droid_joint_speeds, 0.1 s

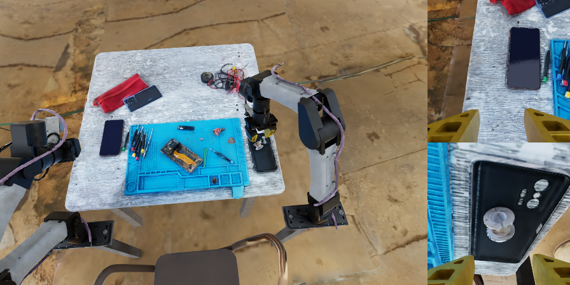R joints 25 120 93 -80 -3 10, 295 -251 74, -28 -7 -96, 26 -97 0, 46. L joints -7 46 47 -49 -7 -9, 239 392 205, 67 5 -74, 8 -100 0, 35. Camera -168 -43 896, 48 -3 -88, -8 -100 -1

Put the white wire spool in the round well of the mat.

[0.00, 0.00, 0.00, 0.00, 0.00, 0.00, 0.52, 0.53, 0.06, 0.02, 0.04, 0.38, 0.34, 0.63]
